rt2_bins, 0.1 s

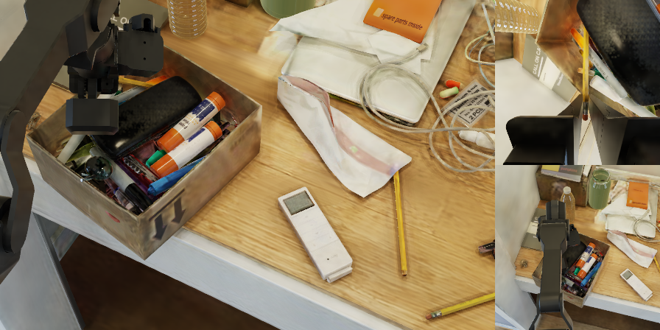R 503 218 123, 31 32 -90, -76 -48 -43, 5. Camera 15 -312 932, 48 29 -83, 52 -85 0

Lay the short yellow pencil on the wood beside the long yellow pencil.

0 128 128 128 127 128 127 255
